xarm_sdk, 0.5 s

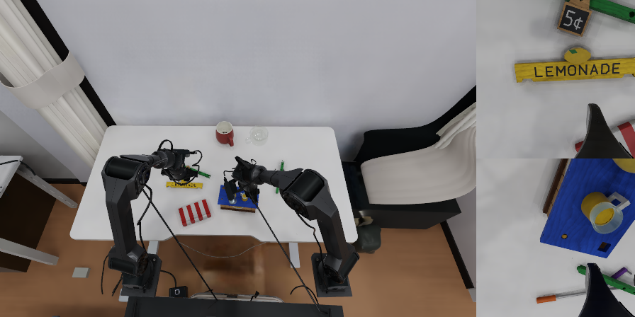R 299 -62 144, 16 -18 -97, 95 29 10, 30. L 367 226 110, 16 -2 -99, -6 -100 1, 29. Camera -135 -16 1090, 52 1 -85, 1 -100 -1
right.set_servo_cartesian([299.0, -61.7, 143.7, 174.1, 12.4, 105.5])
right.set_gripper_position(259)
left.set_servo_cartesian([366.7, 225.8, 109.5, 179.6, -9.1, -3.6])
left.set_gripper_position(251)

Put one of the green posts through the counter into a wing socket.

right.set_servo_cartesian([313.6, -85.3, 152.1, 171.4, 8.0, 80.3])
right.set_gripper_position(252)
left.set_servo_cartesian([366.6, 226.1, 109.5, 179.6, -9.1, -3.6])
left.set_gripper_position(253)
